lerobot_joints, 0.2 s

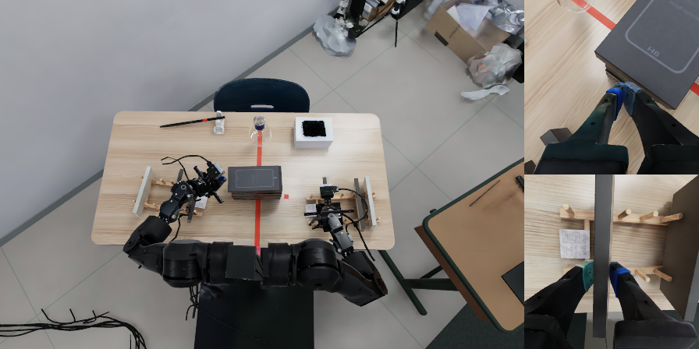R joints -22 47 -8 111 32 -20 -57, 219 -263 112, 40 -14 -90, 5 -98 18, 13. L joints -17 -48 39 87 -40 -26 24, 317 121 136, 46 -57 -68, -78 -62 -1, 0. Camera -37 -37 1210, 33 1 -94, 1 -100 -1
{"right_j1.pos": -21.5, "right_j2.pos": 46.9, "right_j3.pos": -7.7, "right_j4.pos": 111.4, "right_j5.pos": 31.7, "right_j6.pos": -20.2, "right_j7.pos": -57.3, "right_grip.pos": 14, "left_j1.pos": -17.2, "left_j2.pos": -47.7, "left_j3.pos": 39.4, "left_j4.pos": 87.5, "left_j5.pos": -40.0, "left_j6.pos": -26.2, "left_j7.pos": 24.4, "left_grip.pos": 0}

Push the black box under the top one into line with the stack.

{"right_j1.pos": -19.8, "right_j2.pos": 49.5, "right_j3.pos": -5.5, "right_j4.pos": 117.0, "right_j5.pos": 32.5, "right_j6.pos": -21.7, "right_j7.pos": -62.3, "right_grip.pos": 0, "left_j1.pos": -17.8, "left_j2.pos": -46.8, "left_j3.pos": 39.7, "left_j4.pos": 87.9, "left_j5.pos": -40.4, "left_j6.pos": -25.8, "left_j7.pos": 25.2, "left_grip.pos": 0}
